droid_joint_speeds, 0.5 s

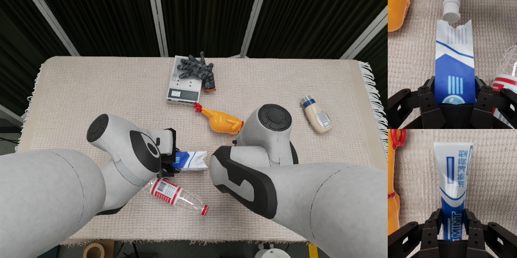R joints 21 8 -8 -147 9 156 47, 438 -151 75, 0 5 -100, -100 -5 0, 33. L joints -9 10 -12 -146 -63 154 79, 421 53 75, 2 -46 -89, -100 -6 1, 52. Camera 229 -6 844, 37 1 -93, 4 -100 1

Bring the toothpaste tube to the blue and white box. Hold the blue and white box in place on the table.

[0.01, 0.00, 0.00, 0.00, -0.01, -0.01, 0.02, 0.62, 0.00, 0.00, 0.00, 0.00, 0.00, 0.00, 0.00, 0.85]
